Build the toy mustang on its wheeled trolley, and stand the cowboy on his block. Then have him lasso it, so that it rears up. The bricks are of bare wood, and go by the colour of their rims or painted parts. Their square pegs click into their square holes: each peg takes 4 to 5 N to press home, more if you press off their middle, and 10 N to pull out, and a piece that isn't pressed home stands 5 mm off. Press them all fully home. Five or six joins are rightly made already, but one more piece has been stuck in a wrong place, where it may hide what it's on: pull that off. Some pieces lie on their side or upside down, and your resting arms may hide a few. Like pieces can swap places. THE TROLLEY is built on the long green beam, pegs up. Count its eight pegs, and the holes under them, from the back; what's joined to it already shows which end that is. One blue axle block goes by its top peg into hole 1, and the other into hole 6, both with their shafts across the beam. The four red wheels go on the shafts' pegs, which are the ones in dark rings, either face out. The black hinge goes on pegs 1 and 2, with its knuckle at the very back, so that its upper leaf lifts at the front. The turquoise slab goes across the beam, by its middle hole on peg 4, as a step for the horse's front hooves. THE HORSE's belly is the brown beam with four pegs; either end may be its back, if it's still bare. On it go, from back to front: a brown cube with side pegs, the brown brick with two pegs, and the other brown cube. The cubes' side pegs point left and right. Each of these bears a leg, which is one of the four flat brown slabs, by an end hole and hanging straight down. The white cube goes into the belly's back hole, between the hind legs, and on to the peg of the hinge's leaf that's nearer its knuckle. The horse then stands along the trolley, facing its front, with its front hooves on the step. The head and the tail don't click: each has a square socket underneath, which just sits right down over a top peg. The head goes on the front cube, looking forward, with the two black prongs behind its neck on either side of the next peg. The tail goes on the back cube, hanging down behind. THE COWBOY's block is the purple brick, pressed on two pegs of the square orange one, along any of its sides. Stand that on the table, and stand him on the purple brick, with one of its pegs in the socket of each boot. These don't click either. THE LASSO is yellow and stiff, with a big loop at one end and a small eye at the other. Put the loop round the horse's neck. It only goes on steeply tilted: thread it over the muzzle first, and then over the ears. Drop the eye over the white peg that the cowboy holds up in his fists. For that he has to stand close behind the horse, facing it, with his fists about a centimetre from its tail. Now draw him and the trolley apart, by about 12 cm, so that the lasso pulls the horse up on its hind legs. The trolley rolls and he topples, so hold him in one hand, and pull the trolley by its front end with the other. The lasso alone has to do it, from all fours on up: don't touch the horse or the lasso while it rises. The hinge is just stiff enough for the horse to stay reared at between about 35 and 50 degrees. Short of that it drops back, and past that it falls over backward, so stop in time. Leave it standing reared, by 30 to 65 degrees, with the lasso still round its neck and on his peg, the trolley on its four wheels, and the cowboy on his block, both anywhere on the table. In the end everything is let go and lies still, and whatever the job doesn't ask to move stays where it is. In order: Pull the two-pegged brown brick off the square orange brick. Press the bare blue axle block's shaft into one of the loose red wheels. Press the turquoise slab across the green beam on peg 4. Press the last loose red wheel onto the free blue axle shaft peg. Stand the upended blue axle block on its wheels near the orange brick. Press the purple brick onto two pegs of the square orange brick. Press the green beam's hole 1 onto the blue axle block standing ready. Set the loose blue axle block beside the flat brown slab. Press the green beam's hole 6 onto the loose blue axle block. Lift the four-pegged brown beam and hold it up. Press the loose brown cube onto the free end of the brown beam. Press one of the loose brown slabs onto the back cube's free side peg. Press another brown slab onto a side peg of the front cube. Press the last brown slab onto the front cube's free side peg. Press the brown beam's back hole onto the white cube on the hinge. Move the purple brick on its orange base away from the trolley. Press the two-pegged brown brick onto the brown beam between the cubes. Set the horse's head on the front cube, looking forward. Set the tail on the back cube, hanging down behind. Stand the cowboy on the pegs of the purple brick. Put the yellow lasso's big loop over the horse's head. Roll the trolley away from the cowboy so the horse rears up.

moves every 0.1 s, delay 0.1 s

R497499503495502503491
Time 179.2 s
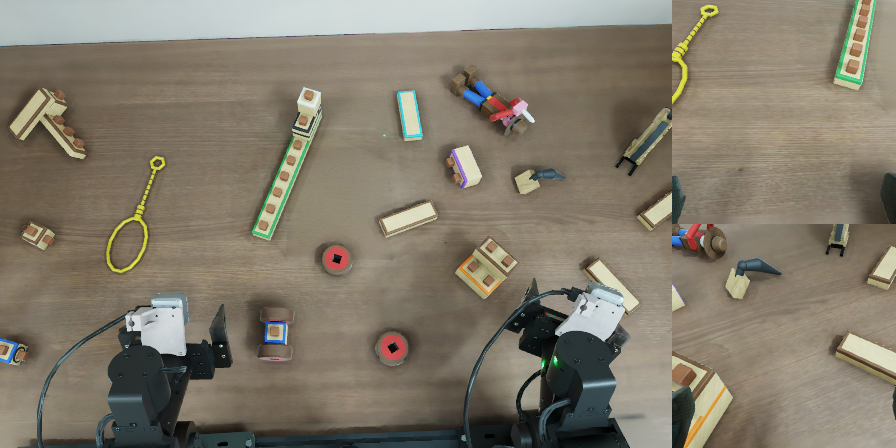C570 R581698296531547583593505463094 L446703292503553585600493500094

R494499507490504506491
R491495511487507510500
R491483516489510512500
R491480519490512513500
R490482520489512514500
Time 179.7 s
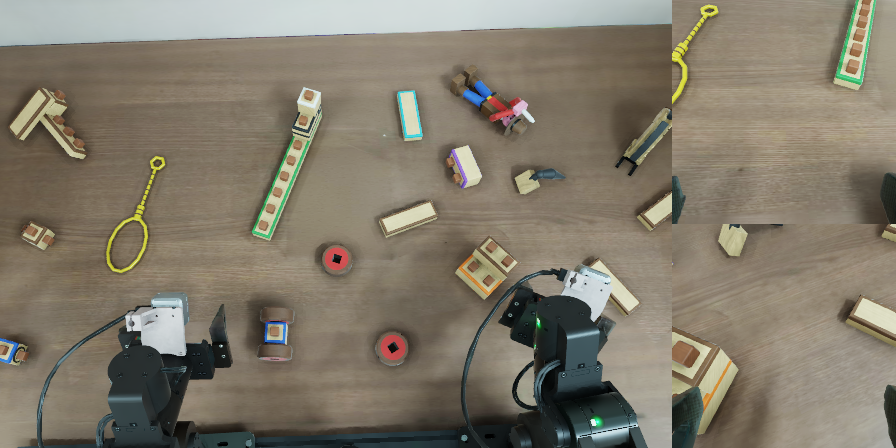C570 R578701298529567568591503459085 L446703292503553585600493500094

R488485519488512514500
R485487520488511515500
R483487522488511516500
R482487522488511516500
R482487523487511516500
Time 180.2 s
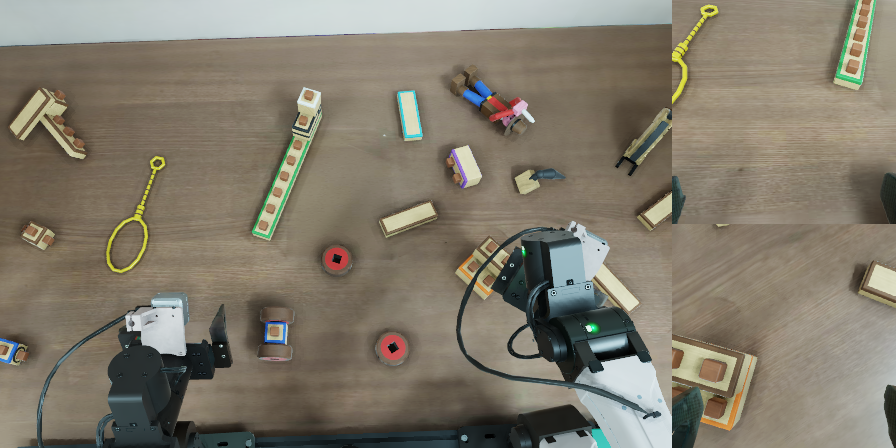C570 R573699303526586544585502447085 L446703292503553585600493500094

R483488523487511516500
R483489523488511516500
R482489523488511516500
R481490523486511516500
R481491524486511516500
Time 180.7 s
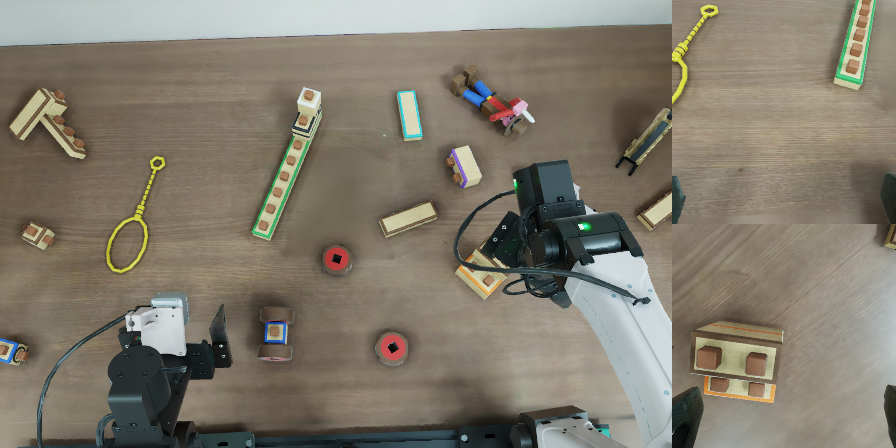C570 R568697309515598516577499436085 L446703292503553585600493500094

R485499521491509513500
R488505516496507510500
R492507510497505507500
R494506510498504505500
R496505510499504504500
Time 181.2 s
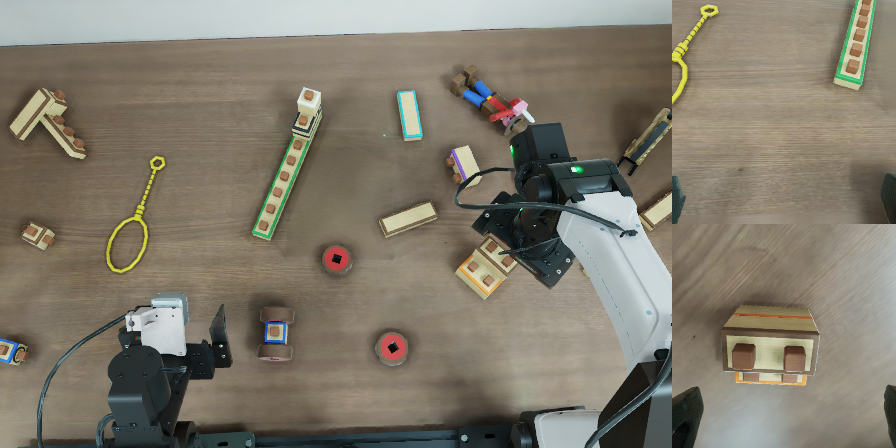C570 R564699312504600502572498431085 L446703292503553585600493500094

R496504511500503503500
R497505512500503503500
R497506512500503503500
R498504512500503503500
R498500511501503502500
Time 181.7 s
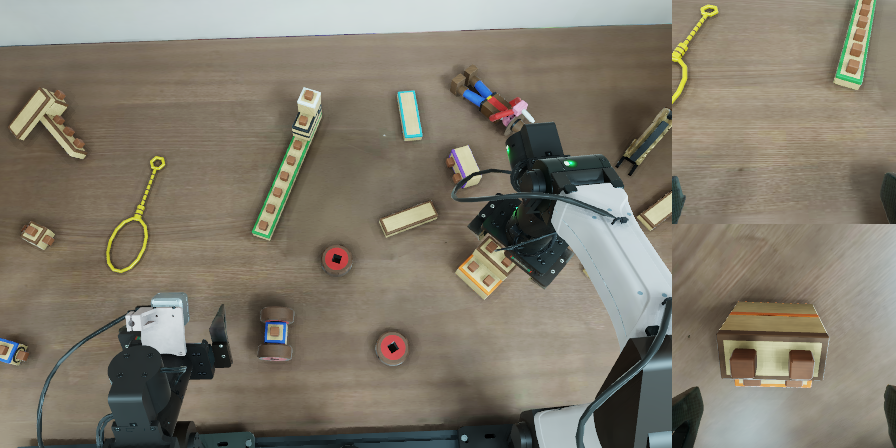C570 R563702313501600497571497430085 L446703292503553585600493500094

R499498511502503501500
R499497511503503501500
R499497511503502501500
R499497511503502501500
R499497511503502501500
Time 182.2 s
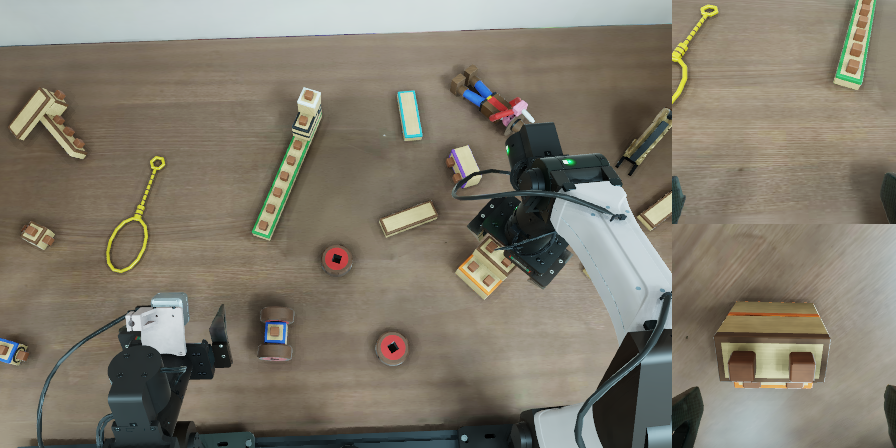C570 R563703313501600496571497429085 L446703292503553585600493500094

R499497511503502501500
R499497511503502501500
R499497511503502501500
R499497509
R499499506
R500500503
R500500502
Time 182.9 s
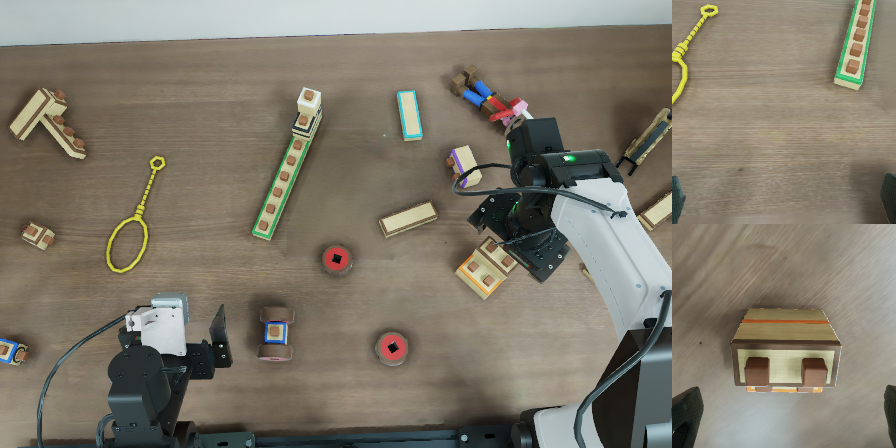C570 R562702315500600498570499428085 L446703292503553585600493500094

R500499502
R500499502
R500499502
hold
R500500502
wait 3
R501508501
R502516501
R502523497
R501528489496500500500
R501527486495500500500
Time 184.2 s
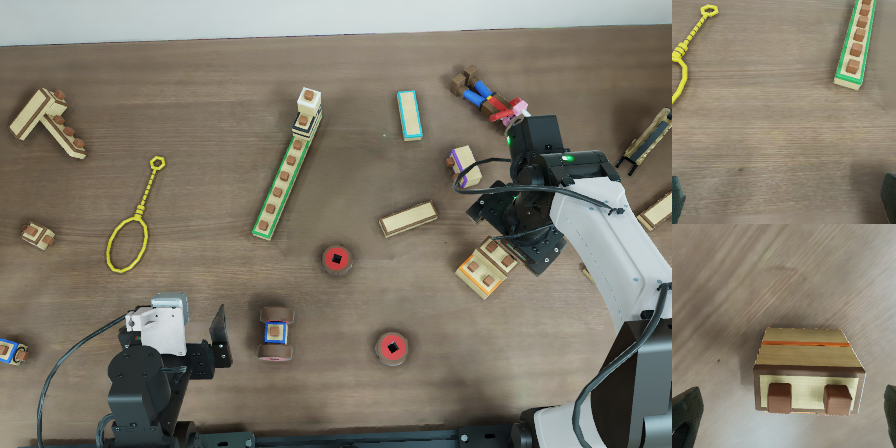C570 R562705319500600504569503428085 L446703292503553585600493500094

R501524486495500500500
R501517487495500499500
R501516487495500499500
R501516488496500499500
R500518488496500500500
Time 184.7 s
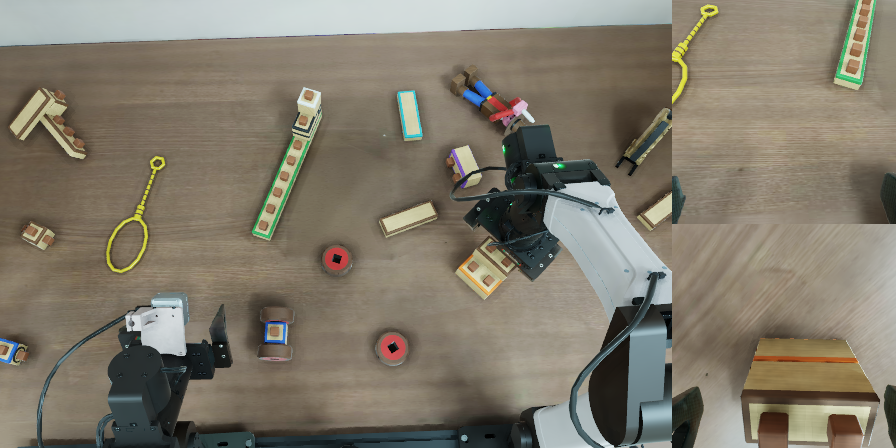C570 R562710319499600503569503427085 L446703292503553585600493500094

R500518487495500500500
R500518486495500500500
R501515486495500499500
R501512486495499499500
R501510487496499499500
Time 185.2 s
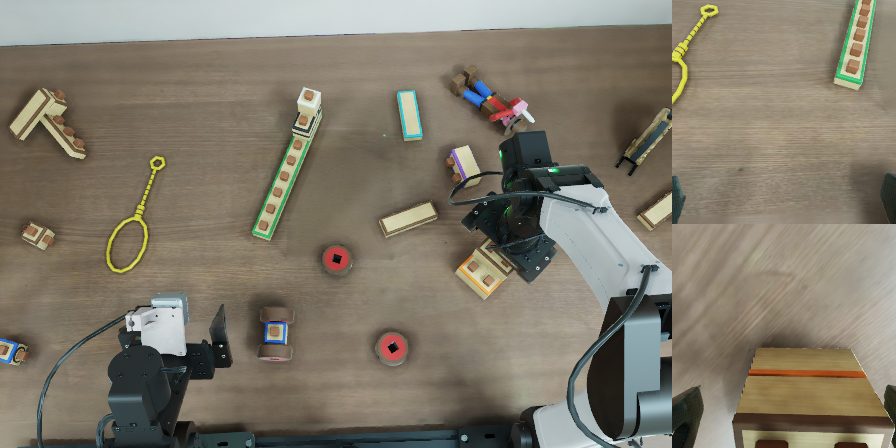C570 R563713319500600503568502427085 L446703292503553585600493500094

R500509488496499500500
R500509487496499500500
R500508487496499500500
R501508487496499499500
R501508488496499499500
R501508488496499499500
R500508488496499500500
R500508488496499500500
R500508488496499500500
R501508488496499499500
R501508488496499499500
R500507490497499500500
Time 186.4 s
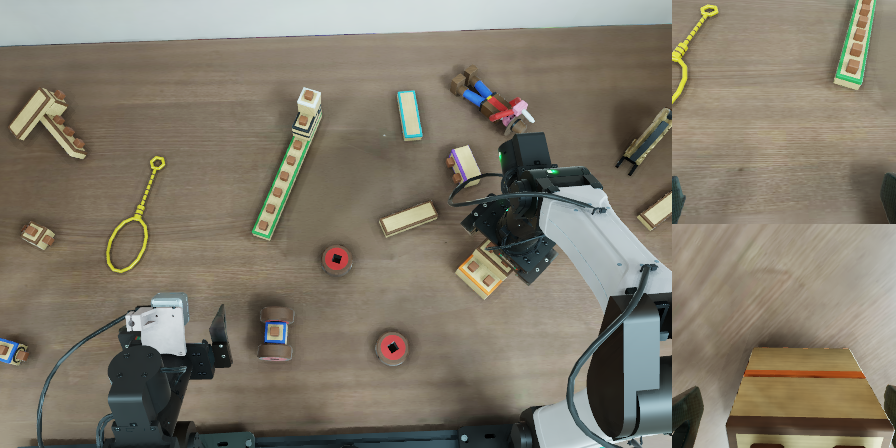C570 R563714318500600502568502427085 L446703292503553585600493500094

R500506491497499500500
R500506491497499500500
R500505492
R501505492
R501505492
R501505492
R500505492
R500505492
R500505493
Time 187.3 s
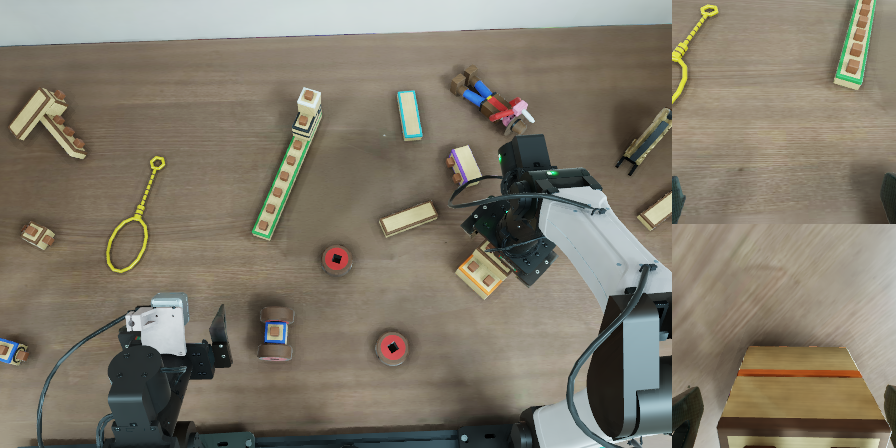C570 R563714317500600501568501427085 L446703292503553585600493500094

R500504493
R500504494
R500503494
R500503495
R500504495
R500503495
R500503495
R500503495
R500503495
R500503495
R500503495
R500502496
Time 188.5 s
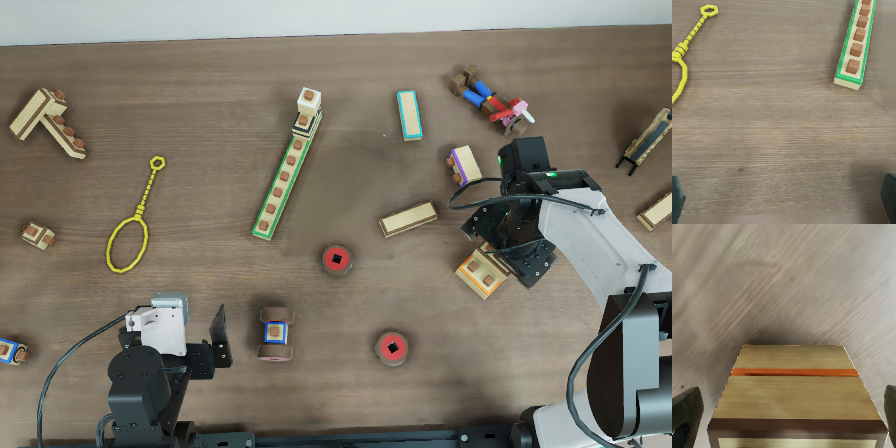C570 R563715316500600500568500427085 L446703292503553585600493500094

R500501498
hold
hold
R500501499500500500460
R500501499500500500460
R500501499500500499460
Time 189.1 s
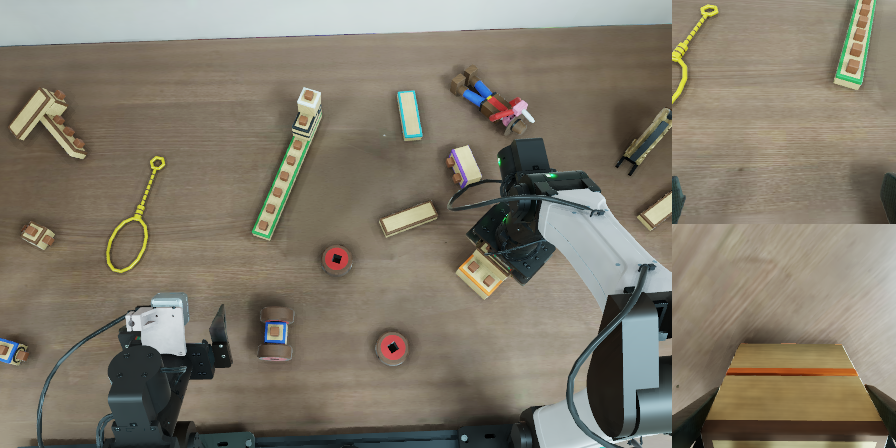C570 R563715316500600499568500427064 L446703292503553585600493500094

R500500499500500499460
R500500499500500500460
R500500499500500500460
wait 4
R496488500501499500490 L509497499501503502491
R493475502503499501490 L517493497501505503491
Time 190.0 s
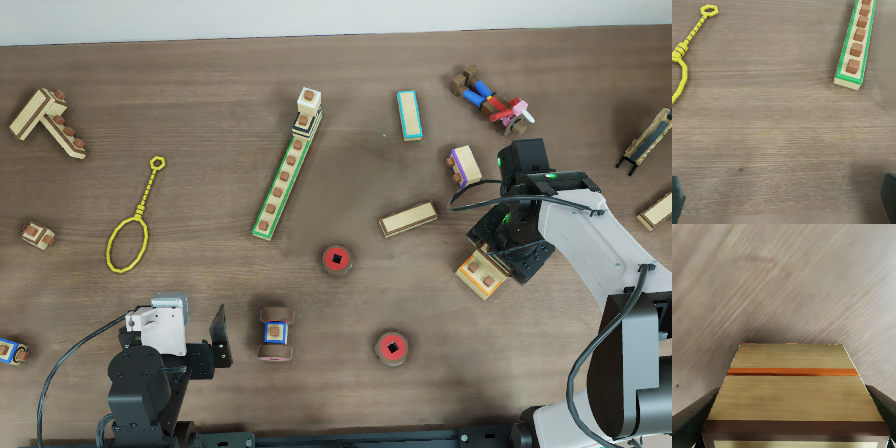C570 R563716316499600499568500427063 L446703292504553585600493500092

R490463505505499502490 L521489496502506504500
R487451514510498503490 L516484497504502504500
R475450516512497506490 L511480498505499504500
R465456510510497509490 L508480499505497504500
R460464503508497510490 L505480500505496503500
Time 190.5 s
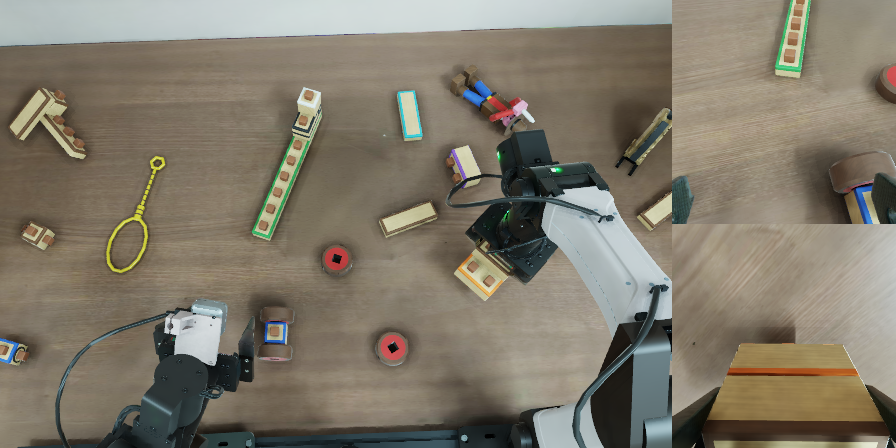C570 R559706314498600499571501429063 L459702290516553583598499482085

R458466500507497512490 L507478500506497503500
R456466498506497512490 L511477500507499503500
R456466499506497512490 L513477501507500503500
R455466498505497513490 L519474500508502503500
R455466496505498513490 L526470499508504503500
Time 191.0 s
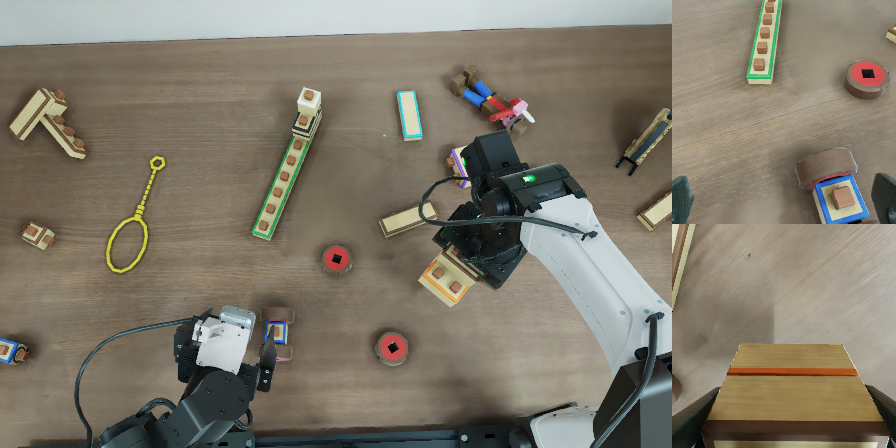C570 R544700309486599499576510435063 L466698288519552583596507474085

R457467496505498513490 L528469499508505503500
R457468495504498513490 L529469500509505503500
R458470494503498512490 L532469499509506503500
R456470493502498512490 L535470497508508504500
R468474496503499510490 L523476499506504502500
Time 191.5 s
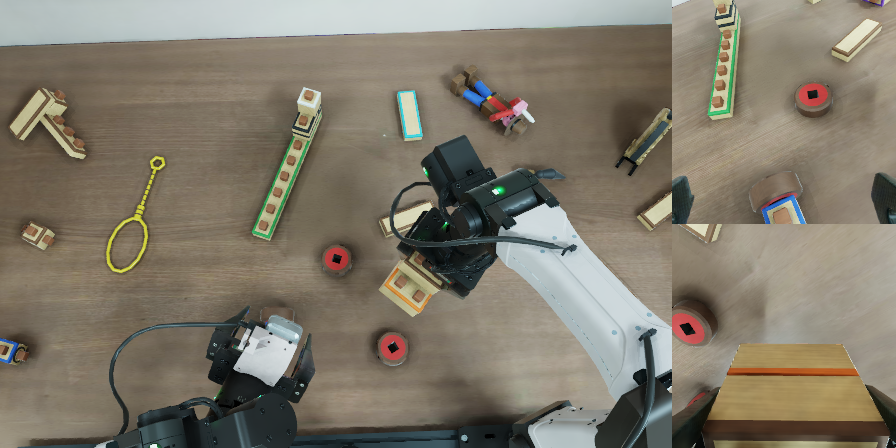C570 R529695305475597497578518440063 L480691285527549583590516460085

R468471497503499510490 L524476499506505502500
R467470496503499511490 L528475498507507503500
R463467496504498512490 L533473496507509504500
R467469497504499511490 L527477497506508505500
R476473501504500509490 L522482502506506504500
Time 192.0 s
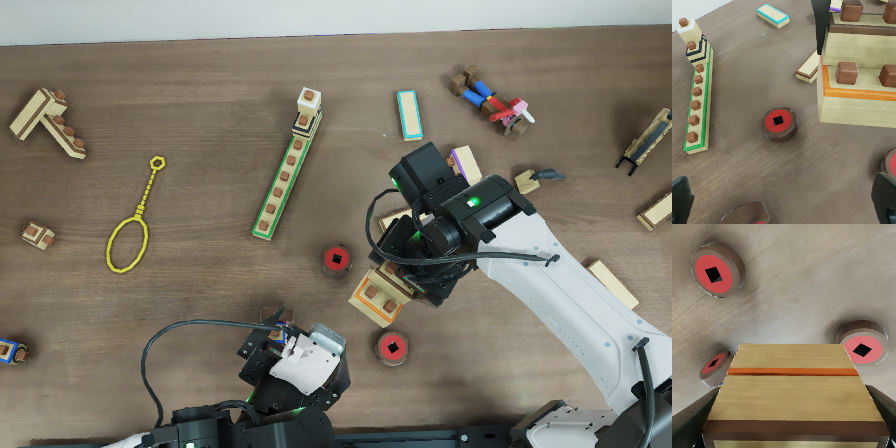C570 R518691301468595494579522443063 L492685284534547582585523452085

R484476505504501507490 L519485506505505502500
R489479507505501506490 L517489507504504503500
R490480506505500506490 L514491507503504503500
R490481506505500506490 L513491506503504502500
R490481506505500506490 L512492505502504501500
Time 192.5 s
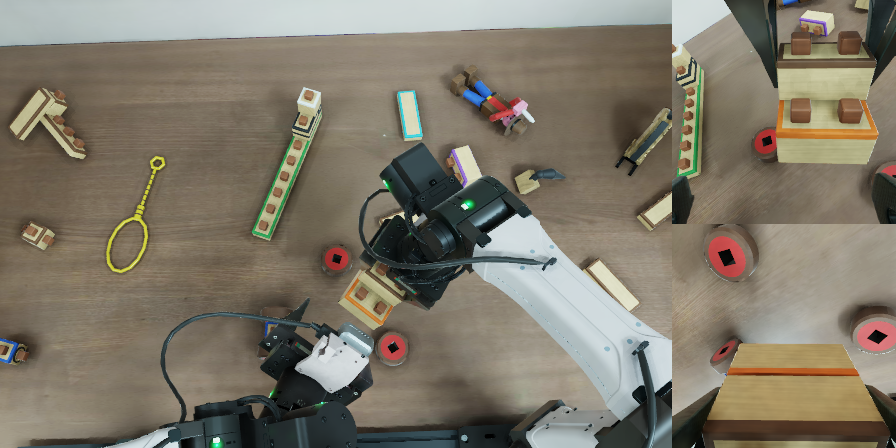C570 R516689300466594494578524443063 L499684285536545582581529449085

R490481506505500505490 L512492504502504501500
R491481505505500505490 L512493504501503501500
R491481505505500505490 L512492504501503501500
R491481505505500505490 L509491504
R491481506505500505490 L507489503
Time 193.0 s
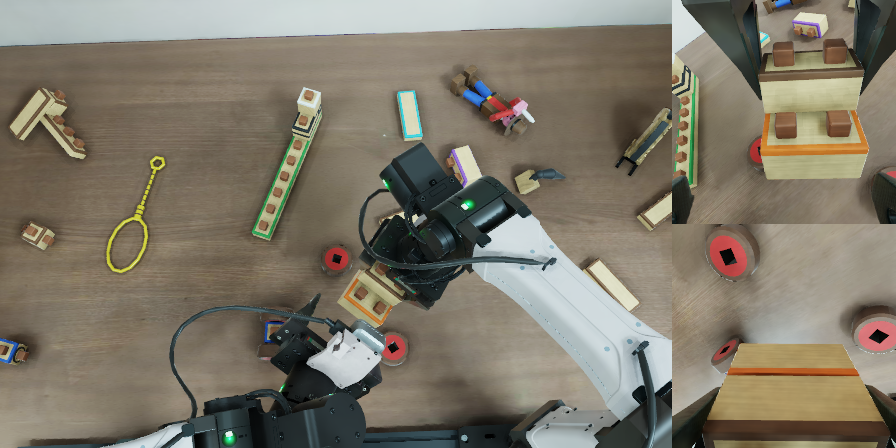C570 R515689300466594494578524443063 L501684287537546581578532447085

R491481506505500505490 L506490502
R493484505504500505490 L506489501
R493485503503500504490 L506490501
R494485503503500504490 L505489501501501497500
R494486504504500504490 L505490501
R494486503504500504490 L505490501
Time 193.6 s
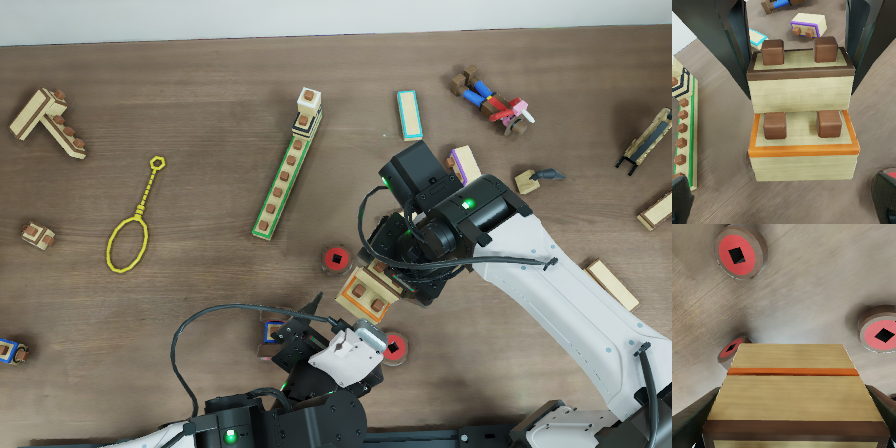C570 R515688301465593495578526443063 L502684287537546581578532446085

R494487503503500504490 L505490501
R494487503503500504490 L504490501
R494487503503500504490 L505490501
R495487503504500504490 L505490501
R495487503504500504490 L504490501
R495487503503500503490 L504490501
R495489503503500503490 L504490501
R496490503502500502490 L505490501
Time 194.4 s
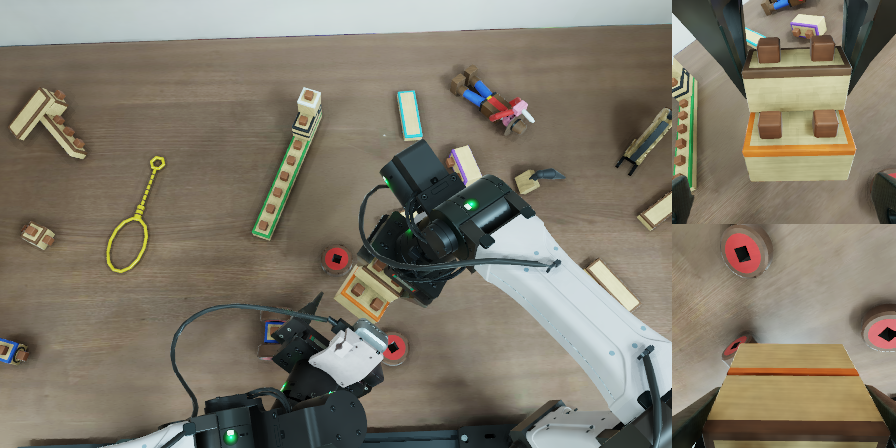C570 R514687301464593496577528443063 L502684287537545581578532446085

R496491502 L504490501
R496491502 L504491501
R497493501 L504491501
R497493500 L504491501
R497493500 L504491501
R497493501 L504492501
R498494501 L503492501
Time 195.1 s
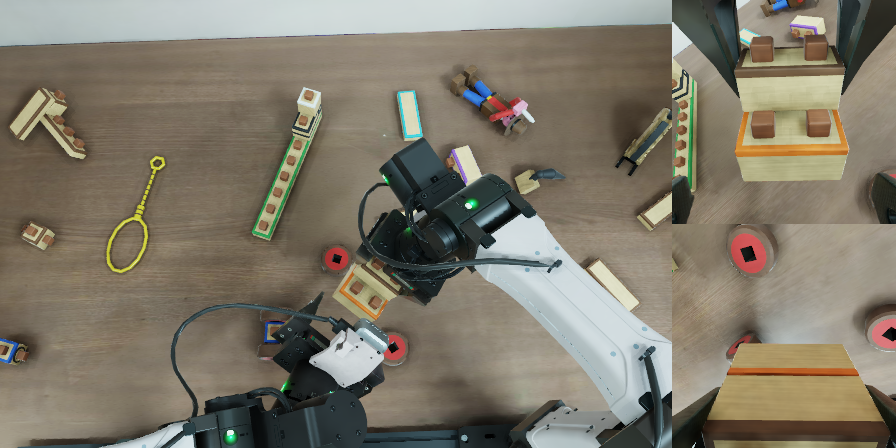C570 R514686301463593496577529443063 L503683287538545581578531446085

R498493501 L502494501
R498493501 L502495501
R497493501 L502495501
R497493501 L502495501
R497493501 L502495501
R498493501 L502495501
R498493501 L501496501
R498495500 L500498501
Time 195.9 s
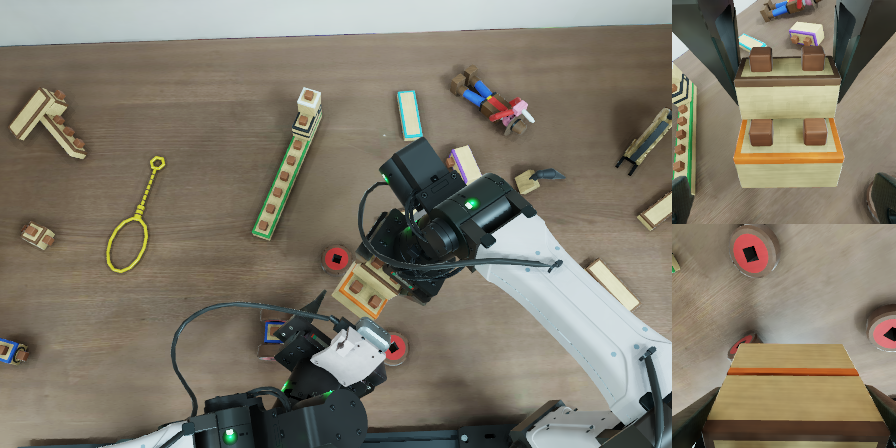C570 R514686302463593497577529443063 L503682287539544581578531446085

R498495500 L500499500
R498495500
R498495500
R499498500 L504502503
R500501500500500500490 L507505507500500498500
L507509507
L504514505
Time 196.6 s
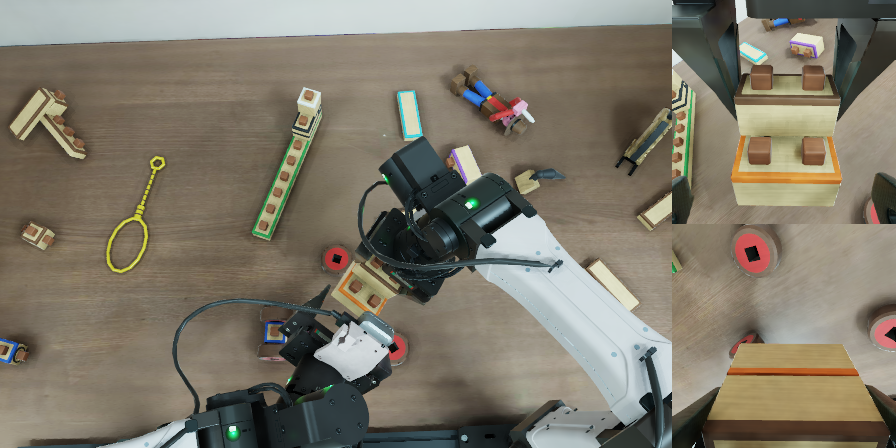C570 R513685302463593497577529443063 L505681289540542582580528447085

L505519509498502503500
L505521514498501504500
L504526514498502506500
L503527510498503507500
L500524504498503506500
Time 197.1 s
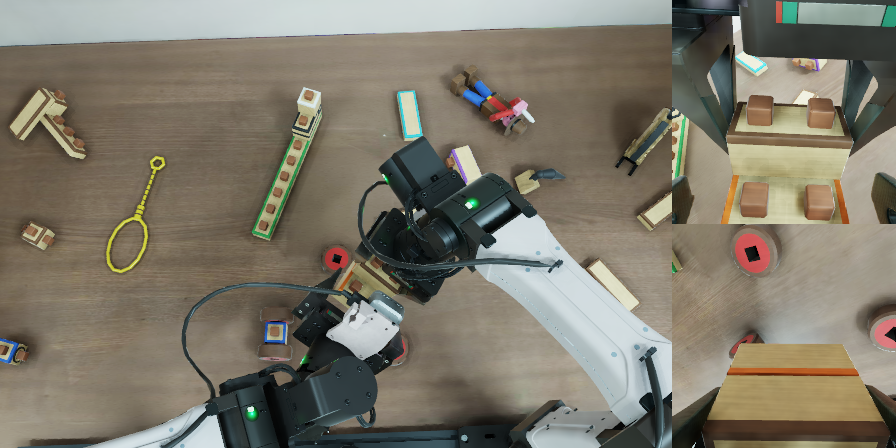C570 R513685302463593497577529443063 L509682296541540582581525448085

L498525502497502507500
L498524502497502506500
L498523503498501506500
L498522503498501505500
L498522503498501505500
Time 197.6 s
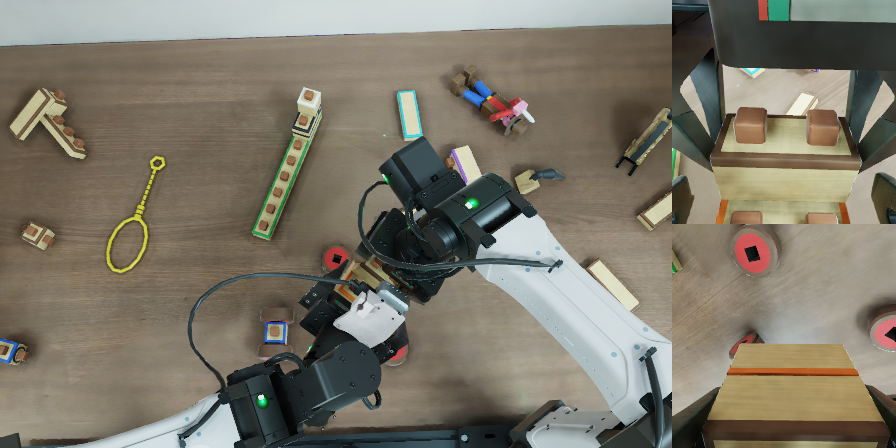C570 R513685302463593497577529443063 L511684298541540582580526447085

L498523503498501505500
L497522501497501506500
L495521499497501506500
L494518497498501505500
L494517497498501505500
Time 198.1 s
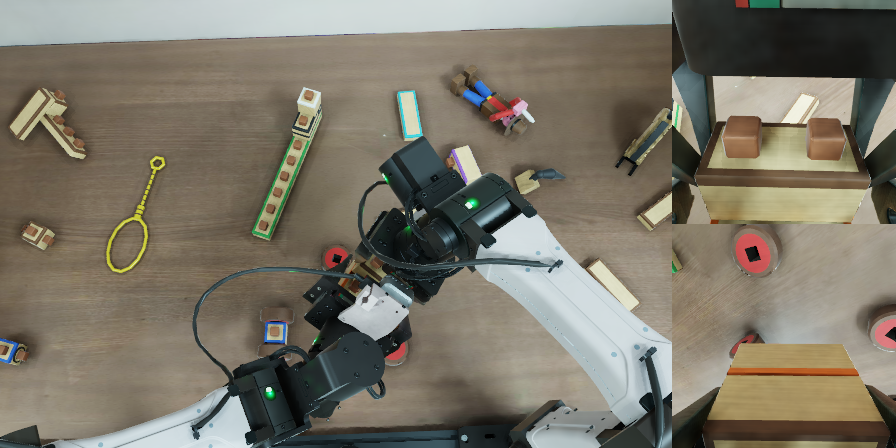C570 R513685302463593497577529443063 L512685300541541582580527447085

L494517497498501505500
L494517497498501504500
L494517496498501504500
L494517496497500504500
L494518496497500505500
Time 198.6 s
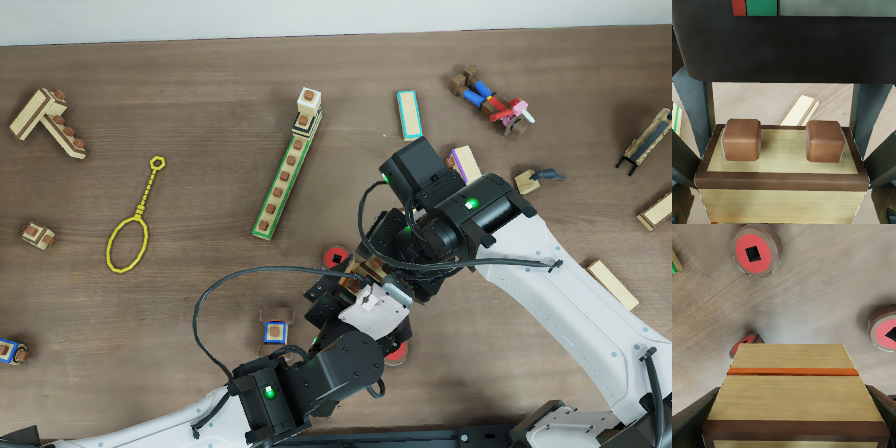C570 R513685302463593497577529443063 L512685300541540582580527446085

L494518496497500504500
L494517496498500504500
L494517496498500504500
L494517496498500504500
L494517496498500504500
L494517496498500504500
L495514497498500504500
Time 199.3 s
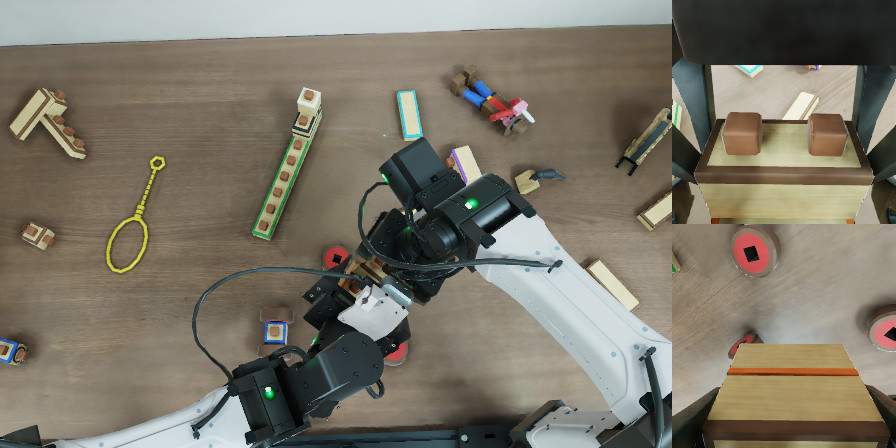C570 R513686301463593497577529443063 L511687300541541581580528446085

L497509499
L498505500
L498504499
L498504499
L498504499
L498504499
L499504499
L499503499
L499503499
L499503499
L499503499499500501460
L499503499499500501460
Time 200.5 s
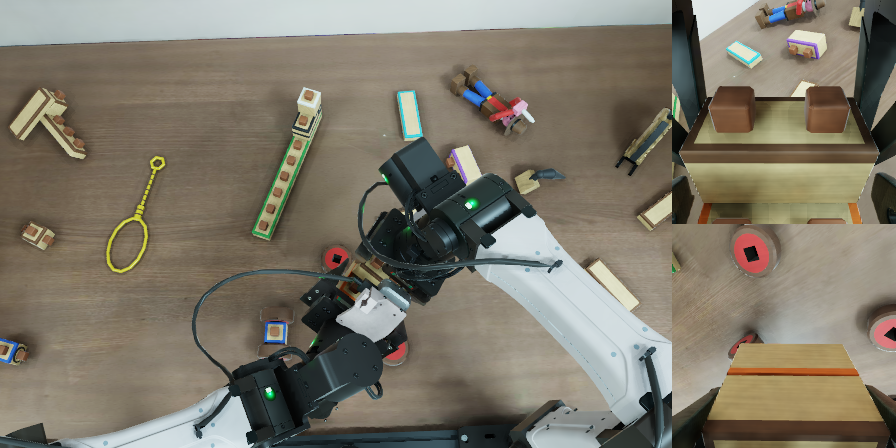C570 R513686301463593497577529443063 L511689300540543581579529446075

L499503499499500501460
L499502499499500501460
L499503499499500501460
L499502499499500500460
L499502499
